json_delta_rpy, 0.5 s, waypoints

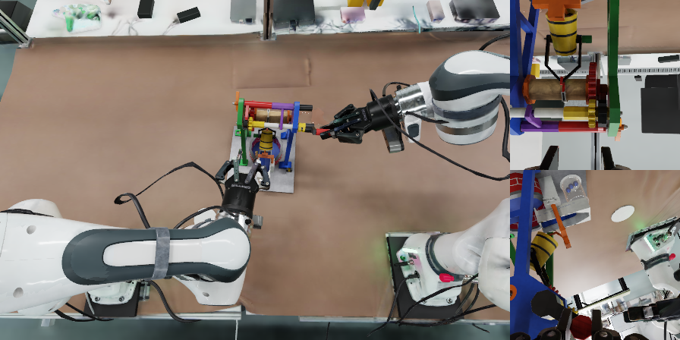R 308 -147 316, -9 87 -48, -94 9 34, 18. L 244 62 318, 96 -15 -22, 15 99 -1, 35. Camera -10 28 930, 33 2 -94, 0 -100 -3

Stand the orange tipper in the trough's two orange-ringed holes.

{"right": {"position": {"x": -0.5, "y": 1.9, "z": -0.1}, "rotation": {"roll": 0.3, "pitch": -0.6, "yaw": 0.0}, "grip": 0.00}, "left": {"position": {"x": -0.1, "y": 0.1, "z": 0.2}, "grip": 0.41}}
